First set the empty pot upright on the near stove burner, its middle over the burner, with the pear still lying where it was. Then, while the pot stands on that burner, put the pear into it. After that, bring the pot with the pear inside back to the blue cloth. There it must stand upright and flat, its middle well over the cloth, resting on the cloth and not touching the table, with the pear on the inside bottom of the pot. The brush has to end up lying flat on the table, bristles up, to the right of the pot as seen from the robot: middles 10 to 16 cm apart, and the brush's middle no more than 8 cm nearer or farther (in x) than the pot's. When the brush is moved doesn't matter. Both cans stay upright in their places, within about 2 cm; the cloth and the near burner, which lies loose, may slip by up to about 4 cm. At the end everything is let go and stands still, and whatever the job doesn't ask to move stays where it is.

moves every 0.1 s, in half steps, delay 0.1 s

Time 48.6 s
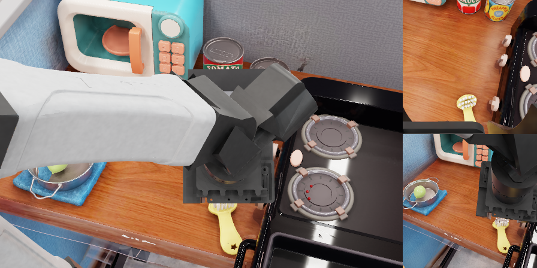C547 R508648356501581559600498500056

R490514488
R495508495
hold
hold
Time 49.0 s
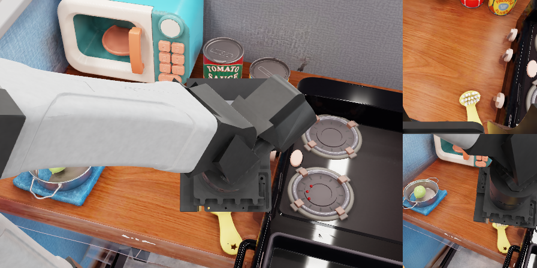C547 R507650355499581558600500501056

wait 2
R498496508494500501500
R497494516490496500500
R502488521486496499500
R512478531487496493500
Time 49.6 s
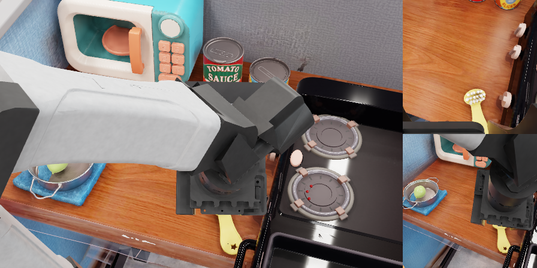C547 R505652354495584555600504503056

R522472533490498490500
R520474531490500490500
R518478522494502491500
R518476522494502491500
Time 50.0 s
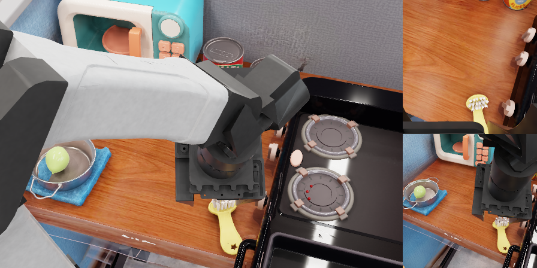C547 R505651358493587549600504507056

R516476524492500490500
R517476526494500491500
R518478522498502491500
R517480516500504492500
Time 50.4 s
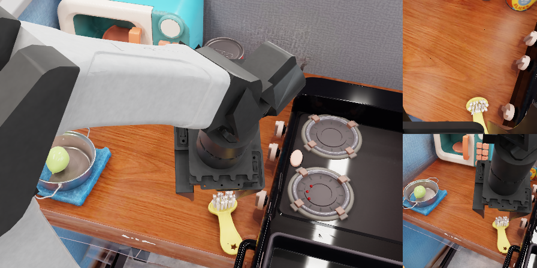C547 R505650359493589546600504508056

R515482515500504492500
R513482515500502492500
R513480515500502492500
R512484513501502494500
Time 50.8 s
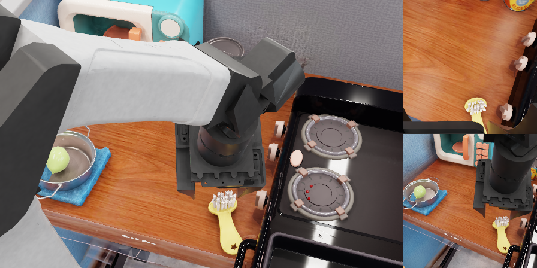C547 R505649360495589545600502508056

R509490506
R504496501
hold
hold
